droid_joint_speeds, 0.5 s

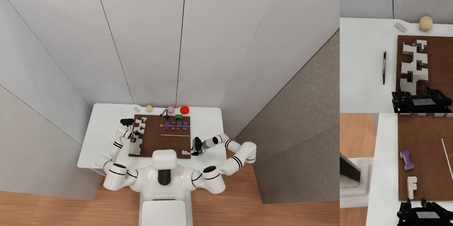R joints 38 62 -151 -92 101 41 -65, 261 -199 86, 1 38 -92, 100 -1 0, 31. L joints -22 -103 98 97 -27 -87 -31, 386 267 107, 35 2 -94, 7 -100 0, 61. Camera -140 -18 1452, 48 0 -88, 3 -100 1

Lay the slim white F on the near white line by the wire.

[-0.01, 0.16, -0.06, 0.13, -0.08, -0.06, -0.01, 0.51, 0.00, 0.00, 0.00, 0.00, 0.00, 0.00, 0.00, 0.00]
